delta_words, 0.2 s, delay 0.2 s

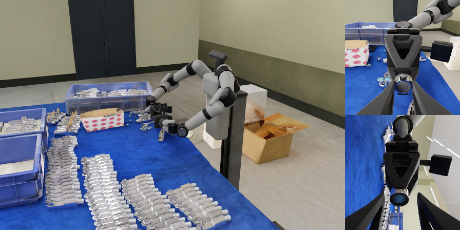R -83 640 1746, 27 1 -96, 0 -100 -1, 41. L -75 641 1723, -28 1 96, 96 0 28, 23. Camera 787, 0 34 94, 100 0 0

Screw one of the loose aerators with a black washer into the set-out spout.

R left 7 down 16 away 50 tipaway 6 cw 6 tipright 15 open 1 L down 5 near 3 tipnear 7 ccw 4 tipright 7 close 6
